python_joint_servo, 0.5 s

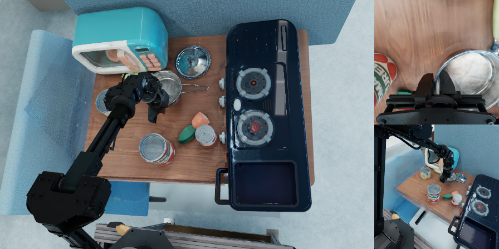R joints 0 25 6 2 54 91, 372 2 58, 2 1 -100, 100 -4 2, 8. Camera 162 -243 747, 23 23 -94, 11 -97 -21
arm.servo_j([-0.005, 0.434, 0.112, 0.042, 0.950, 1.588])
arm.gripper.move(0.008)

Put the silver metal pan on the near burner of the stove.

arm.servo_j([-0.009, 0.393, 0.096, 0.048, 1.019, 1.591])
arm.gripper.move(0.000)
